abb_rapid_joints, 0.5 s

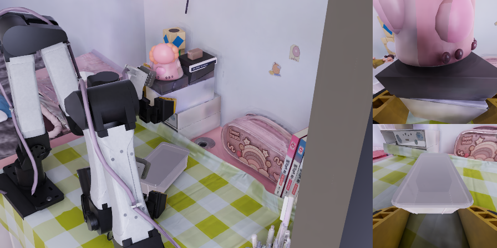R joints 79 113 14 65 52 27, 185 29 12, 87 35 -35, 37 -93 1, 79. L joints -13 91 12 76 -12 0, 365 183 142, 100 -2 -5, -2 -100 -1, 80. Camera -315 -708 739, 55 65 -52, 76 -65 0
T_ROB_R: MoveAbsJ [78.6,112.7,14.0,64.8,51.6,26.9], vmax, fine, tool0;
T_ROB_R: g_MoveTo 79.0;
T_ROB_L: MoveAbsJ [-13.0,91.3,11.8,76.0,-11.7,-0.5], vmax, fine, tool0;
T_ROB_L: g_MoveTo 79.7;

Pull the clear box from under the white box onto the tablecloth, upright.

T_ROB_R: MoveAbsJ [78.8,112.3,13.6,64.8,51.8,27.0], vmax, fine, tool0;
T_ROB_R: g_MoveTo 94.0;
T_ROB_L: MoveAbsJ [-13.1,90.9,11.5,75.9,-11.9,-0.5], vmax, fine, tool0;
T_ROB_L: g_MoveTo 93.5;
